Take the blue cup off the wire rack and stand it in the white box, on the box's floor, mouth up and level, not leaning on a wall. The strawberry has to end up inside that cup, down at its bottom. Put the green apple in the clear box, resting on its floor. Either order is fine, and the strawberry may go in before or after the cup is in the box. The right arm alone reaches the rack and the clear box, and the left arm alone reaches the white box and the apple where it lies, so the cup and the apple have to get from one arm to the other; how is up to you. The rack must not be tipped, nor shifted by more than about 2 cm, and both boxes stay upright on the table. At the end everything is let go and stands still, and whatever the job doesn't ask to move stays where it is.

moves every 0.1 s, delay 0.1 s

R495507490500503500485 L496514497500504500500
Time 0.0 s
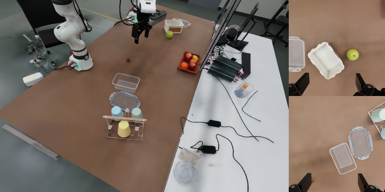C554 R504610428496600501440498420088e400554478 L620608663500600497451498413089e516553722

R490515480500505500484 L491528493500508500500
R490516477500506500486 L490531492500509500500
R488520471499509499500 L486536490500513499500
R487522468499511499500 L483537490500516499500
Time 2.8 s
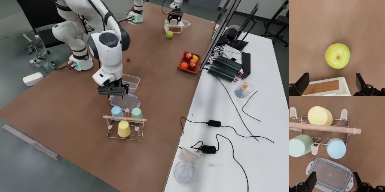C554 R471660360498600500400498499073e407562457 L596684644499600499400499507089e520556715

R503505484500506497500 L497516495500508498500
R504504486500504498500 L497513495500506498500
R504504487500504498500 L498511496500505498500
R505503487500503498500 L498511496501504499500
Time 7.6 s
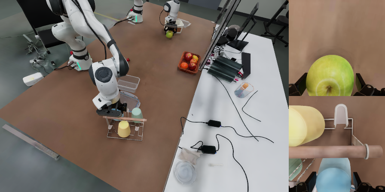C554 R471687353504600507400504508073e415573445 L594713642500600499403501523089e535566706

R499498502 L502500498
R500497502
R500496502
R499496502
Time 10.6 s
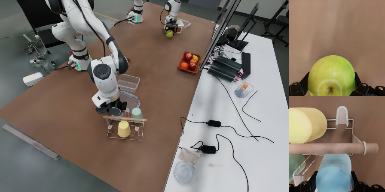C554 R472680353506600507400506507064e413570447 L593708640500600501402500522078e532564706

R494448503 L451458476499487501490
R493451503 L448470478499487501490
R493465501500501504490 L460481488500490501490
R495468506499498504490 L461487488500489501490
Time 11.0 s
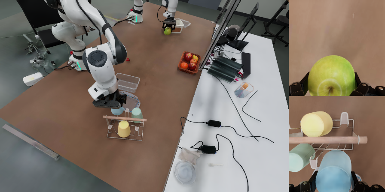C554 R472665354509599508401508507064e409567450 L581699631501600500401501513078e524560707

R496469510499495505490 L460489487500488501490
R498465515498493505490 L456489483499486501490
R498470513498494505490 L463489487499489501490
R502473521498491504490 L462489487500488501490
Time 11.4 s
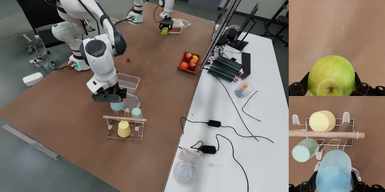C554 R473656357508599508400508502064e407564453 L571698625501600500400501504078e521559706

R504478528498489505490 L461489486500487501490
R506480534498486505490 L456489484500485501490
R503486530498489505490 L464490488500488501490
R502489532497488504490 L463490487500488500490
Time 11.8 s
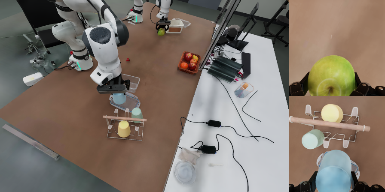C554 R478649365507599508401508491064e406561457 L560698619500600500400500494078e518559704

R501493534497487504490 L463490486500487500490
R503494538497485504490 L459491483500485500490
R501496530497489504490 L467491486500488500490
R502497530496488504490 L466491485500488500490
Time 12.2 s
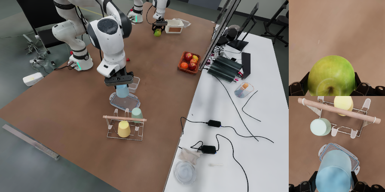C554 R481647375506599509403508478064e404559462 L550697614500600500401500483078e516559703

R502499529496487503490 L466492483500487500490
R504500532496485503490 L462492479501485500490
R502500524495489503490 L470492481501488499490
R503500525495488503490 L469493479501488499490
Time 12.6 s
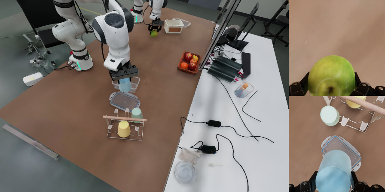C554 R484647384504600509406507465064e402557466 L539696609499600499404499472078e513559701

R504500526495487502490 L468495477501488499490
R505500529495485502490 L464497474501486499490
R502500522495489502490 L472499477501489500490
R503500523495488502490 L471500476501489500490
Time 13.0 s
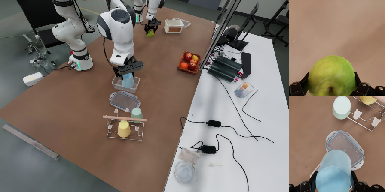C554 R487647393503600508412507453064e400555469 L529695604500600499408499461078e511559699

R503500524495487502490 L470500475501488500490
R505500527495485502490 L465499472501487499490
R503500521495489502490 L471499476501490499490
R504499523494488502490 L469499475501490499490
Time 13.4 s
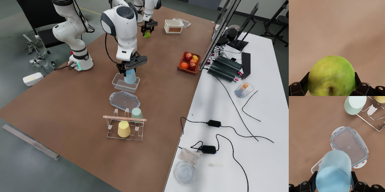C554 R490647401502600508419507442064e399554472 L519696598499600499412499452078e510561695

R505499524494487502490 L468500474501489499490
R507499528494485502490 L464501471501487499490
R504500522495489502490 L471501475501490499490
R505500523495488501490 L470503474501490500490
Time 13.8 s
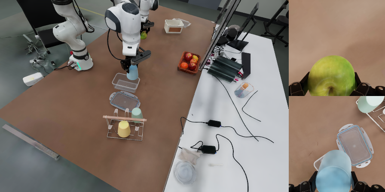C554 R493647410501600507427506432064e398554475 L509696592500600499417499444078e508563691

R505500524495487501490 L470506473501489500490
R507500528494485501490 L466507471501488499490
R505499522494488501490 L473506475501491499490
R506499527494488501490 L473512475501491499490
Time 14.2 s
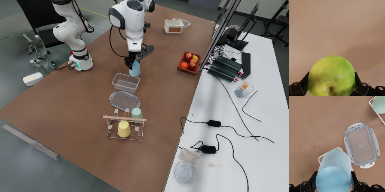C554 R497647418501600506436505423064e397553477 L499698586499600500422499437078e507567685

R508499530495486501490 L474517475500491499490
R510499534495485501490 L474520474500490498490
R510499533494486501490 L479522477500491498490
R509499528494488501490 L486521480500493499490
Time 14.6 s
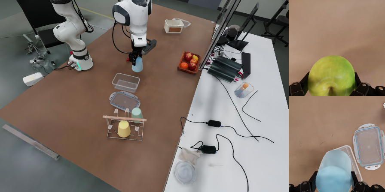C554 R501647429500600505447505415064e396552480 L490704582499600501427500432078e505571679

R506499522494491501490 L493518483499494499490
R504499516495492500490 L499514485499495499490
R502499511495494500490 L500510486498496499490
R500499507495495500490 L500507487498497499490
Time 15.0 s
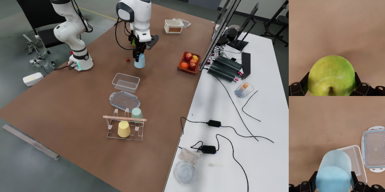C554 R504647437500600504455504411064e396552481 L489710580499600502429501430078e505575675

R500499506495496501490 L499505488498497499490
R500499505495497501490 L499504488498497499490
R500499505496497500490 L500504489498497499490
R500499504496497500490 L500505489498498499490
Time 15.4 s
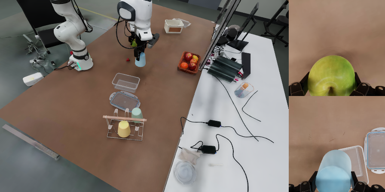C554 R505647440500600504458503409064e396552482 L488712580499600502429501429078e505577674

R500499504496497500490 L500505489498498499490
R499499502496498500490 L500503489498498499490
R498499500496499500490 L500501488497497499490
R497499498496499500490 L500499488497497499490
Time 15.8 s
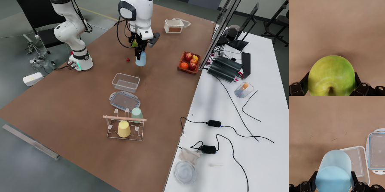C554 R505647442500600504460503409064e396552482 L488713580499600502429501429078e505577673

R497499497496499500490 L500499489498498499490
R497499497496499500490 L499499491
R497498497496500500490 L499499494
R497498497496500500490 L499500497
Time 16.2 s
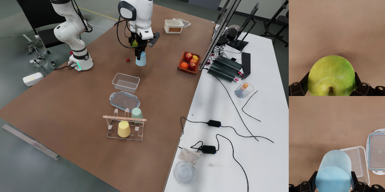C554 R505647442500600503460502408064e396552483 L489713577500600500430500428078e505578673

R498499498497501500490
R498499499
L500499502
L500499502
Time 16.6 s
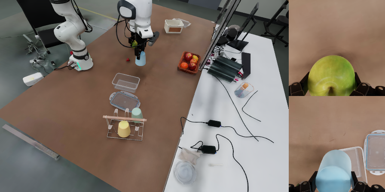C554 R504647442500600500461500408064e395552483 L488713577500600500431500428078e505579672

L500499502
L500499502
L500499502
L500499502
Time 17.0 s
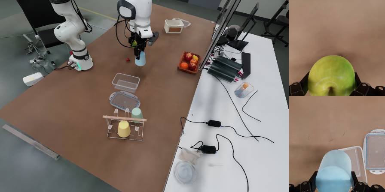C554 R504646441500600500460500409064e394552483 L488713577500600500431500428078e505579672

L500498502
L500498502
hold
hold
hold
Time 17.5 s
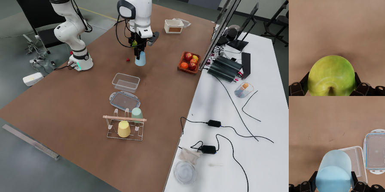C554 R504646441500600500460500409064e394552483 L488713577500600501431500428078e505579672

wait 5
R506501510503500499490 L501499500500500500514
R510502521507500497490 L501499500500500500510
R516502535512500494490 L501499501500500500510
R520503545516501492490 L501500501500500500507
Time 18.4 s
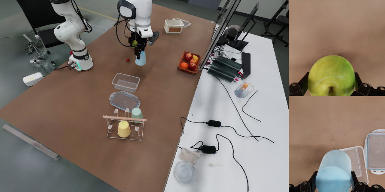C554 R506646445502600503459503409064e394552483 L488713577500600501431500428088e505578672

R518503543516500492490 L500500501
R517503544518499490490 L500490501
R518502546520499489490 L500480501
R515501538517499490490 L500478501
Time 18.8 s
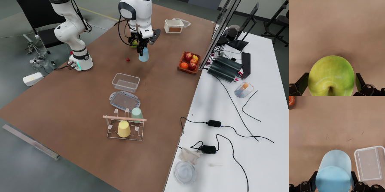C554 R511647458509598519459521411064e395552484 L488711577500600501431501428088e505577673

R514501537517500490490 L500467501
R515500538518500489490 L499461501
R513499535517500489490 L498463502
R512499532516500489490 L502460503
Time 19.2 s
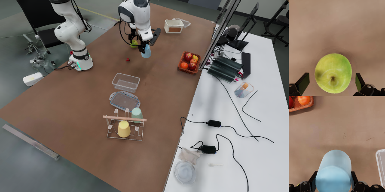C554 R515648468517593534460538417064e395552484 L490701577502600500431502428088e504573677

R512498531516500489490 L505459505
R513498532516500489490 L507457506500499504500
R510497524512499491490 L504469505500500504500
R510497524512500491490 L509470507499500505500
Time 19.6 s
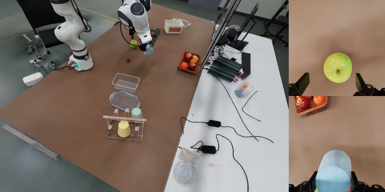C554 R517649476523586546463552423064e395552484 L493688577504600500431502427088e504568683

R512497525514500490490 L513472509498500507500
R514497528516500489490 L519470511496500508500
R511499521512500491490 L515477512497500507500
R513499522513501491490 L518477513493500509500
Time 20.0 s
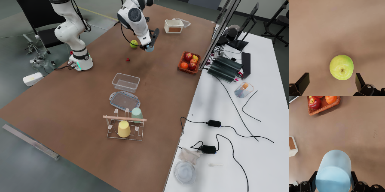C554 R519648483529578556466563430064e395552484 L500679578501600497432498427088e505564689

R516499526515501490490 L520478513489499512500
R517499527516501489490 L521479511487499513500
R518500530518501488490 L530479513484498514500
R519500533520501487490 L533478513482498515500
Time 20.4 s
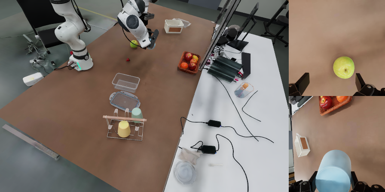C554 R522648491535567565470574440064e397552484 L507673580490599487434484427088e506559697

R516499527517501489490 L526483511485498512500
R517498530518500488490 L530483511484497511500
R519495534520501487490 L530481509482496513500
R516494527516501488490 L522485506485497510500
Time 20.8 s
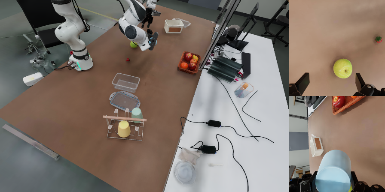C554 R525649500541551575477586454064e400553483 L516667583477593473439464429088e506556706

R517496529517501488490 L529484508484496510500
R520495533520502487490 L532482507482495511500
R523494540523502485490 L537479507478495514500
R524497542524502484490 L544478509478494514500
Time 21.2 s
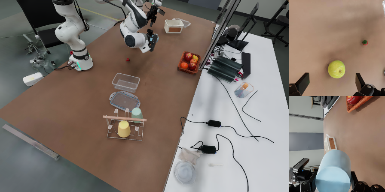C554 R529648510546533583485594471064e406555481 L524662585466584457447445435088e505554711

R525498543524502484490 L546476510478494515500
R527497543524503484490 L545474508479494515500
R523496529518503487490 L533480505484495511500
R525495528518504487490 L532481501484495510500
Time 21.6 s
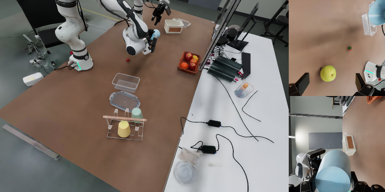C554 R532650525548509587495600492064e415559480 L536656588457568441458427446088e507553714

R528491529519504486490 L533479497483494511500
R527489525516505487490 L530481495485495510500
R528493529516505488490 L535480491485495510500
R530493532517505488490 L539480484484495511500
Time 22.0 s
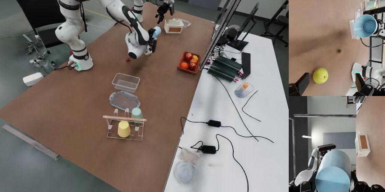C554 R535650534548492587503600507064e424564479 L543650590452556432467417454088e509553715

R530492532517505488490 L540480479484494511500
R530494531514505489490 L540485471484495510500
R529495527511505491490 L536490466486495509500
R528494521509505492490 L532493464488495508500
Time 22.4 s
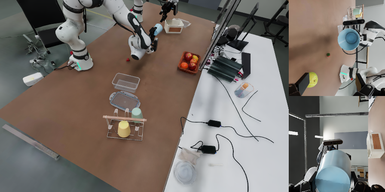C554 R539650546548479585509598520064e432570479 L550644586449542425477409465088e514555714

R525491516508506493490 L528495466489495507500
R523490511507506493490 L526496471491496505500
R520490507505506494490 L523497475493496503500
R519491505504506495490 L521498477494496502500
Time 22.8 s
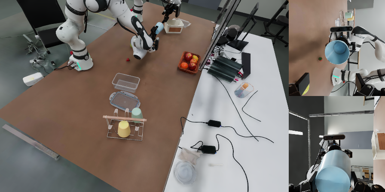C554 R542650553547474584511597524064e436574480 L554642580448535422482406470088e519557710

R518491503504506495490 L519498479495496502500
R518492503503506496490 L517499479496496501500
R518493503503506496490 L515500479496496501500
R518494504503506496490 L514501478496496502500
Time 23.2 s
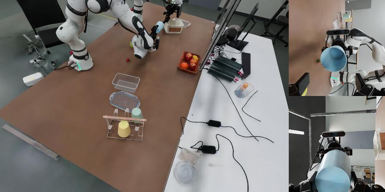C554 R543650555546473584512596525064e438575481 L556641578448534422482406472088e521558709

R518495502502506496490 L513502480497496502500
R517495499502506497490 L513503482497496502500
R517495496502506497490 L513504484498496502500
R516495495502507497490 L512504486498496502500
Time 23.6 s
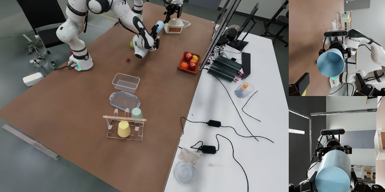C554 R544650557546472584512596525064e438576481 L556640576448533422482406472088e522559708

R515495495502507497490 L511504487498496502500
R515495495502506497490 L511504487498496501500
R512496496502505498490 L510504489498496501500
R509497497501503498490 L509504491499497500500
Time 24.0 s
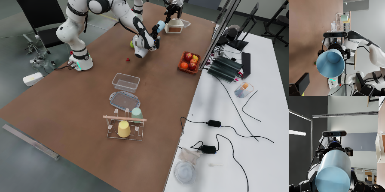C554 R546649557549470582515596526064e439576481 L557640574448531420484405473088e523560707

R505498497 L506503495
R502499497 L504502498
R500499497
R499499497 L500499502
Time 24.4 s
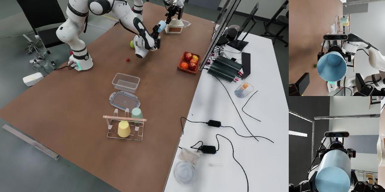C554 R548648556550469581516595526064e439577481 L559642572450531419485405473088e525561706

R499499499 L499499502
R498500500 L499498502
R498500501 L499498502
R498500501 L499498502
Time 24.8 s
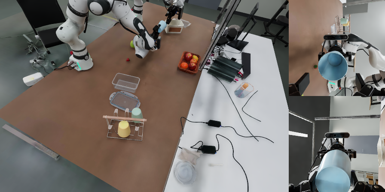C554 R548648556550469581516595526064e439577481 L559642572450531419484405474088e524561706

R498500501 L499498502
R498500500 L499498502
R498500500 L499498502
R498500500 L499499502
R498500500 L499499502
R498500500 L499500502
R498500500 L499500502
R498500500 L499501502
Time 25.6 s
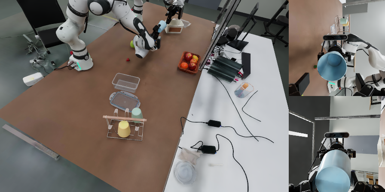C554 R548648556550469581516595526064e439577481 L559641572450531419484405474088e524560706

R498500500 L499501502
L499501502
L499501502
L499501502
L499501502
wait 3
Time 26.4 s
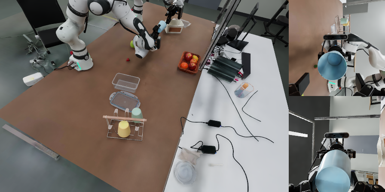C554 R548648556550469581516595526064e439577481 L559641573450531419484405473088e524560706

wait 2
L496505494
L493509487499500501500
L488512480498501502500
L485513474497501502500
L486515472497501502500
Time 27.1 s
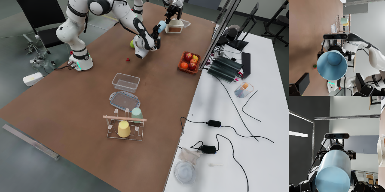C554 R548648556550469581516595526064e439577481 L556642571450530419485405474088e524561705

L491513476497501501500
L495510477497501501500
L498507477497501500500
L499505477
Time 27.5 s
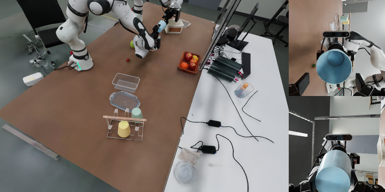C554 R548648556550469581516595526064e439577481 L552645568449529419486404474088e524562703

L499505477
L499505477
L499505477
L499506477
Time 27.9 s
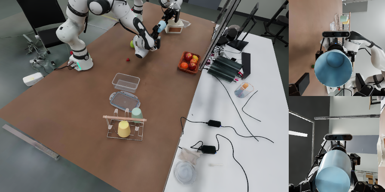C554 R547648556550470581516595526064e439577481 L551646565449530419486404474088e525562702

L500505479
L501505481
L503504483
L504503484
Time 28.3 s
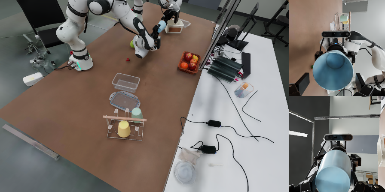C554 R547648556550470581516595526064e439577481 L550647564449530419486404474088e525563701

L504502485
L504502485
L503503486
L502503490
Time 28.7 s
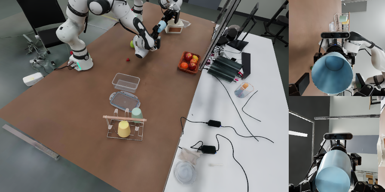C554 R547648556550470581516595526064e439577481 L551647561449528419485404476088e526564700

L502502494
L501500498
L500498501
L499497503
